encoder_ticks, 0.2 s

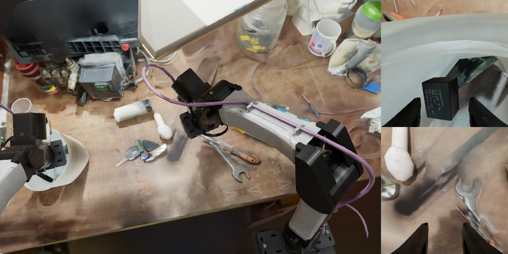R joints 32 103 80 -50 4 18, 341 -109 119, 27 10 -96, 25 -97 -3, 31. L joints -7 86 54 -34 -13 -9, 341 308 101, 42 18 -89, 12 -98 -14, 43. Camera -18 -19 857, 44 -9 -90, -20 -98 0
2416,3218,2954,1475,2090,2249,31,1969,3030,2665,1660,1900,1940,43

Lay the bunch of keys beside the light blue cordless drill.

2486,3271,3044,1432,2133,2339,31,1967,3013,2677,1634,1900,1936,43
